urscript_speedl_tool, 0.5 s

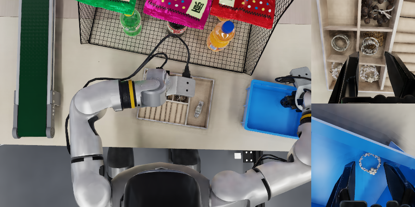R 410 851 84, -2 100 6, 98 1 18, 35. L 29 827 113, 14 99 -1, -8 0 -100, 30. Camera 866, 0 100 9, 100 0 0

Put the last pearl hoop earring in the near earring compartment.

speedl(in_tool([-0.001, 0.001, 0.001, 0.00, -0.01, 0.00]), a=5) # right
rq_move(199) # right
speedl(in_tool([0.001, -0.004, -0.001, 0.02, 0.00, 0.00]), a=5) # left
rq_move(169) # left
